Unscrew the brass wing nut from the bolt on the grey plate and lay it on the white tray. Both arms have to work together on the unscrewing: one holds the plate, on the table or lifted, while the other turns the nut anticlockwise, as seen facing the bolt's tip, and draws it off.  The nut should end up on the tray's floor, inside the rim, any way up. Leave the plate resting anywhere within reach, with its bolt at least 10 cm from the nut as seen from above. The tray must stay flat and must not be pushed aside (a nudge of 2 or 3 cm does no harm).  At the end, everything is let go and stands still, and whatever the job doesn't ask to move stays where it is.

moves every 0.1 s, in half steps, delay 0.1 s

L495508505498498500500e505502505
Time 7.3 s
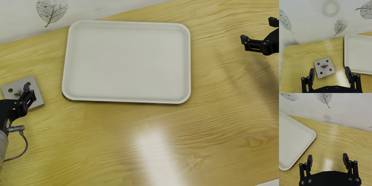C568 R562680358453559565582503557071e594670241 L437676323490557581599498514071e447668197

L481526517496494501500e514508521
L468550531491488502500e529514540
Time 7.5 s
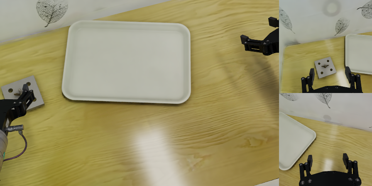C568 R562680358453559565582503557071e594670241 L435677323489558581599499515071e448668198

L470572541487486502500e540516556
L481582547484490501500e548514568
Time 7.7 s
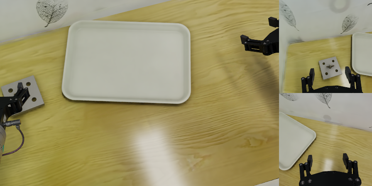C568 R562680358453559565582503557071e594670241 L430685327482562577598502521071e452670204

L497584548482492501500e550510571
L512574545484494499500e547504566
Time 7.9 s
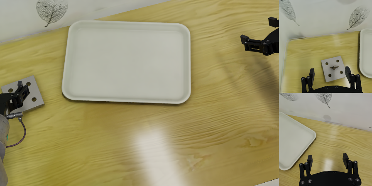C568 R562680358453559565582503557071e594670241 L429692331480566573597504524071e456671209

L522558537486500499500e539500554
L518536524492502500500e524500535
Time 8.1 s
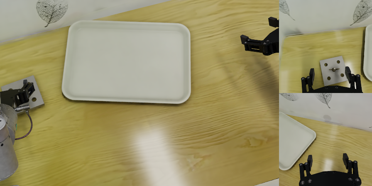C568 R562680358453559565582503557071e594670241 L430699335478570568597506525071e460671215

L512514512e510500514
L505502505
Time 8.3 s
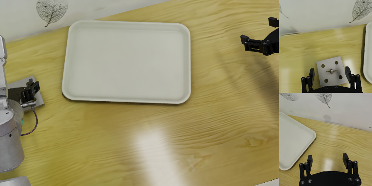C568 R562680358453559565582503557071e594670241 L431702336479571567597506524071e462671218

L504498503
hold
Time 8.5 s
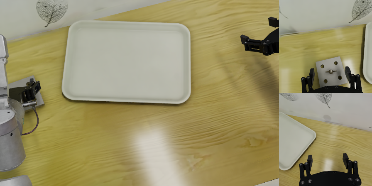C568 R562680358453559565582503557071e594670241 L431702337479571567597506524071e462671218

hold
hold
L501520504500500500476
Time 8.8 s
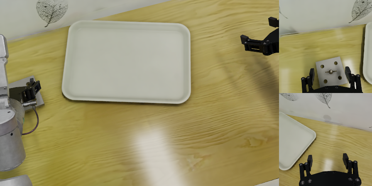C568 R562680358453559565582503557071e594670241 L431702337479571567597506524071e462671218

L500534508500500500476
L501530504498500500483
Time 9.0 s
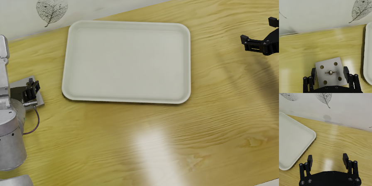C568 R562680358453559565582503557071e594670241 L431706338479571567597506524051e462671218

L500524502
L500522502
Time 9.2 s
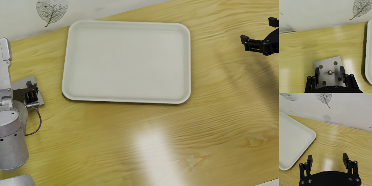C568 R562680358453559565582503557071e594670241 L431708338479571567597506524047e462671218

L500522500e483498495
L500520498e479498494
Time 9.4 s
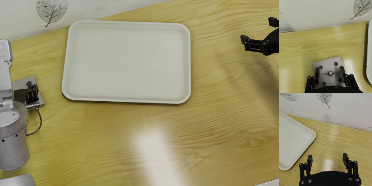C568 R562680358453559565582503557071e594670241 L432710338479571567597505524047e461671218

L494518497497500504500
L498512500
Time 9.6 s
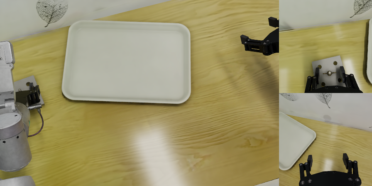C568 R562680358453559565582503557071e594670241 L432711338479571567597506524047e460671217

L498512502
L498512502
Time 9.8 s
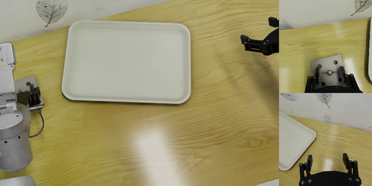C568 R562680358453559565582503557071e594670241 L431713338478572566597507524047e460671217

L500512500e483498495
L500508500500500502476e483498495
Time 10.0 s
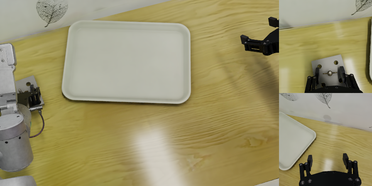C568 R562680358453559565582503557071e594670241 L432714338479572566597506524047e459671217

L494502499499500504476
L498500500500500500483
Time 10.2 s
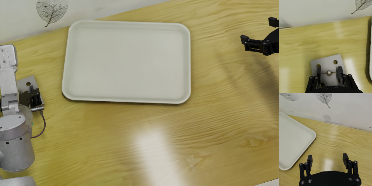C568 R562680358453559565582503557071e594670241 L432714338478572566597507524036e458671217

L498500500500500500491
L498500500500500500491
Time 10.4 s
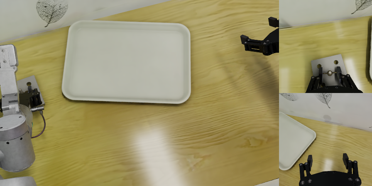C568 R562680358453559565582503557071e594670241 L432714338478572566597507524032e458671217

L496500499500500500491
hold
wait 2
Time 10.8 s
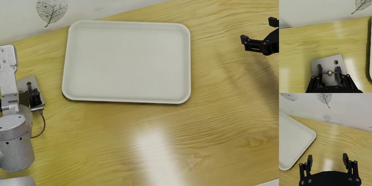C568 R562680358453559565582503557071e594670241 L431714338478572566597507524032e458671217

hold
R497502495500492502489 L498486500500506500490
R492506488502484502489 L500472500500512500490
R492514480502480502492 L507458505500524502490
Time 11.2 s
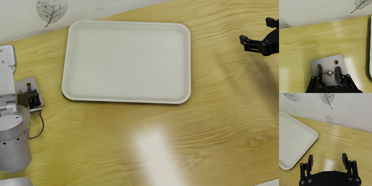C568 R561680358449558563580504560065e595669241 L431713338480572566597507522032e456670216

R487520471502476502500 L519456508498534502490
R482526464502474502500 L537468507497536504490
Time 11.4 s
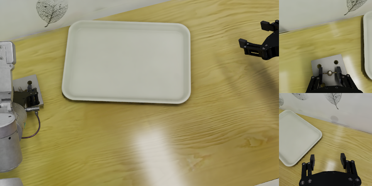C568 R559681356443557560574504567060e597669240 L433710338487573567599507512032e450669216

R478530457499474504500 L558480507498538502490
R477528459499478504500 L575492502498536500490
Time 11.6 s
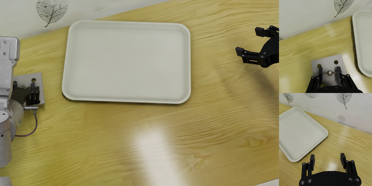C568 R557683352437555555568504574060e599668239 L437707338495574567600507499032e444667216

R478526463500480502500e534486482 L571494499498530502490
R482522468500482502500e539484487 L570496497498524502490
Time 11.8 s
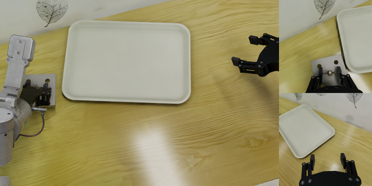C568 R553685347431553549560505580060e602667237 L446707338505575566599507484032e440665217

R486526469500484500500 L569496493500524502490
R482524468500484502500 L571496489500526500490e475488503
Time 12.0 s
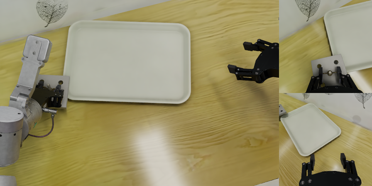C568 R552687345428553545555504583060e605666236 L453707337510575565597507477032e438665217

R480524468500482502500 L572498487498526500490e475486505
R481522470500482502500e535482498 L568496482498526502490
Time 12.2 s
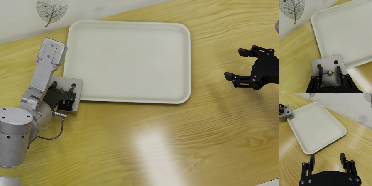C568 R549689341425552540550505586060e606665235 L460707336516576563594507468032e436663217

R479520470500482502500e539480499 L574496477498524502490
R484526468500482500500 L574496475498524500490
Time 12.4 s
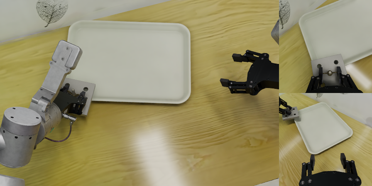C568 R547691339422551536544505590060e609663235 L467707334521577561591507460032e435663218

R490518480500490500500 L550496485500518500490
R487516481500490502500 L546496484500516500490
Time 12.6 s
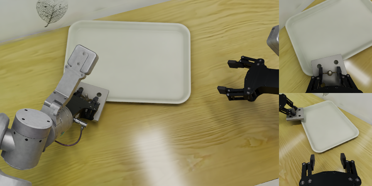C568 R546692336420551532540505591060e610663235 L473707331526577558588506454032e434662218

R482516476502486502500e529484508 L561496479500520500490
R479520472500484502500e535480511 L577496472498524500490
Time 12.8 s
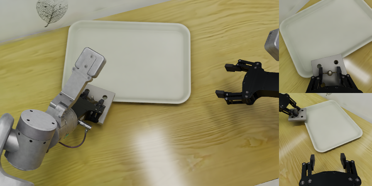C568 R543693334418549529536505593060e612662236 L478707329529577556585506448032e433662218

R492520480500488498500 L550496481500518500490
R488518479500488500500 L549496479500518500490
